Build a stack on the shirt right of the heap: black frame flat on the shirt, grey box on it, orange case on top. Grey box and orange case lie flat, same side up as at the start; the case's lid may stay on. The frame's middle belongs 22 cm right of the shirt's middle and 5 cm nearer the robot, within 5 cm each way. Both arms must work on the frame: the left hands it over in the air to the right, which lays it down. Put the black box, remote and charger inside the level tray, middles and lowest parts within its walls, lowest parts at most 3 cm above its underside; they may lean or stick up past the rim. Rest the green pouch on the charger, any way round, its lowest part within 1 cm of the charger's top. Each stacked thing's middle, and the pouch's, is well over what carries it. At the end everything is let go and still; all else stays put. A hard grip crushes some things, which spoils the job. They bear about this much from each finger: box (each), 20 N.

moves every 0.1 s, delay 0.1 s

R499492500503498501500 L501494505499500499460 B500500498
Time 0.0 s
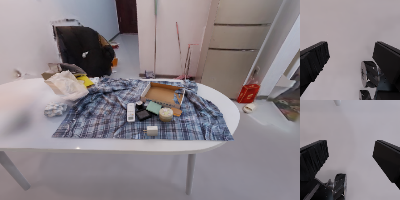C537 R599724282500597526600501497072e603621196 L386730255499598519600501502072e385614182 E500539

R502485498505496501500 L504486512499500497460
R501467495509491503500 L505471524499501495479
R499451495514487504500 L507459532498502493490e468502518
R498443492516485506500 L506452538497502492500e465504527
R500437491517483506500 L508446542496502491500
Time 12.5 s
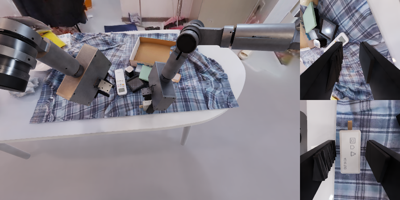C559 R497628320469595495486500599047e586536305 L462605323516594531457535417026e380544303 E500560

hold
R500499500500500500472
R500500500500500500472
R500500500500500500491
hold
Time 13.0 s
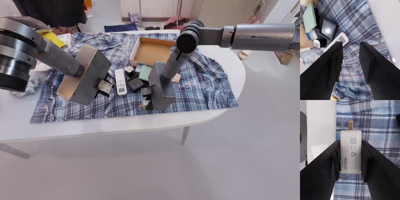C559 R497628320469595495486500599023e586536305 L462605323516594531457535417026e380544303 E500560

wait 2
R500493500500500500507 L505501503504500499500
R500485500 L510503505509500498500
R501469502500502500500 L522507509520500497500
R502457502500504500500 L533510513529501496500
R510464508501517501500 L542514514535502495500e543558498
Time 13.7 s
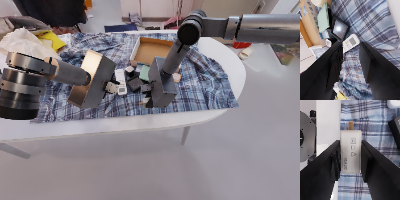C559 R497617320470595496488500599023e588530304 L470606329520579558460560431026e387550303 E500560

R518475511501528500500 L547517514538501493500
R526486514501536500500 L540522516531502495500
R528493516501541500500 L532525520522502498500
R530496517500542500500 L516520518510500500500
R529497516500542500500 L507514512e501513495
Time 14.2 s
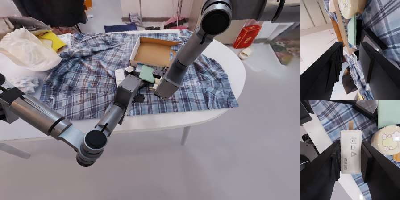C559 R508610326473595514549501587023e595518302 L488615338525542587465588467026e404569301 E500560

R529498516501542499500 L501506507e496510496
R529498516501542499500 L500503501
R529498515501542500500
R528499514500542500500
R526499513500538500500
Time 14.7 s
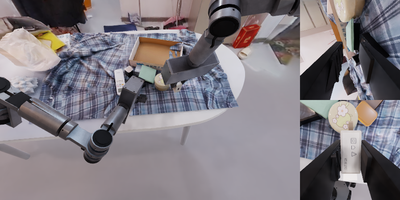C559 R525610334492595530598501522023e595510299 L489617341525542587465588468026e404572300 E500560

R523499512501534500500
R516499508500524500500
R510500505500514500500 Le497507497
R504500503500507500500 Le497507497
hold
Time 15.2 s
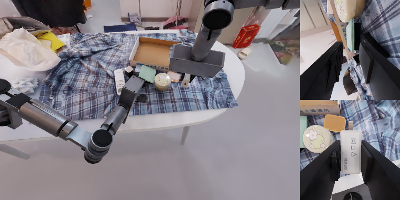C559 R534609339507595530597501475023e592509299 L489617341525542587465588468026e404573299 E500560

hold
hold
hold
L500503503
L501507505
L503508511
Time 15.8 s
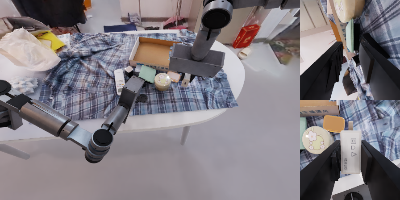C559 R534609339507595530597501474023e591509299 L489618341525542587465588468026e404574299 E500560

L504507515
L503505514
L503503511
L502501505
hold
